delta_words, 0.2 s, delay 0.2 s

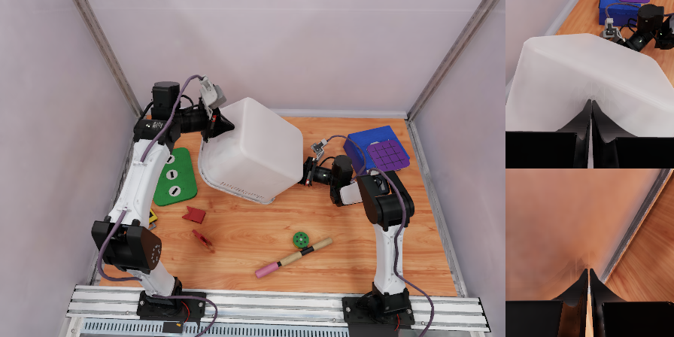R 113 918 506, -93 9 35, 22 91 36, 0. L -71 639 517, 88 31 37, 38 4 -93, 0. Camera 970, -1 86 51, 100 1 0

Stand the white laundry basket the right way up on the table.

R right 25 up 27 away 1 tipaway 9 ccw 3 L right 46 up 15 near 6 tipnear 1 ccw 1 tipright 2
